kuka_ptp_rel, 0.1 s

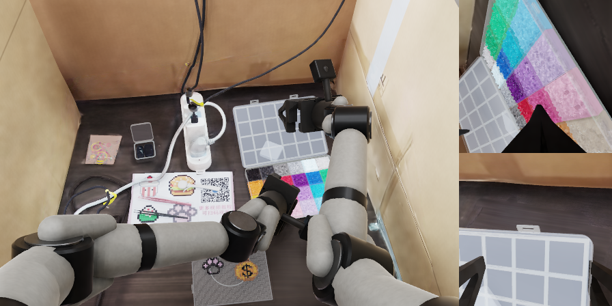R joints -25 -18 27 -63 -36 37 -43, 678 -143 62, 65 39 -66, 32 -92 -23, 89. L joints -43 9 -84 -74 -27 30 -8, 492 -106 20, 63 -42 -66, -54 38 -75, 0. Camera 39 11 827, 57 0 -82, 0 -100 0

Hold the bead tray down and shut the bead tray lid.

R: PTP_REL {A1 1.06, A2 -0.31, A3 -0.58, A4 -1.77, A5 -0.48, A6 0.47, A7 -0.52}
R: GRIP(89.2)
L: PTP_REL {A1 -0.05, A2 0.02, A3 -0.06, A4 0.13, A5 -0.12, A6 -0.26, A7 0.06}
